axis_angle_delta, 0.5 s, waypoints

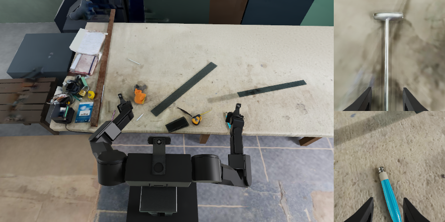R 450 -474 119, 69 -14 -71, -21 -98 -1, 31. L 573 306 13, 58 31 -75, 47 -88 1, 33. Camera -190 -35 1278, 50 1 -87, 2 -100 0

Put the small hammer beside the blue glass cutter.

right position: 0.0 0.0 0.0; rotation: 0.84 0.37 -0.40 0.1; gripper: 3.2
left position: -0.3 0.0 -0.4; rotation: -0.29 0.83 -0.47 0.7; gripper: 0.0
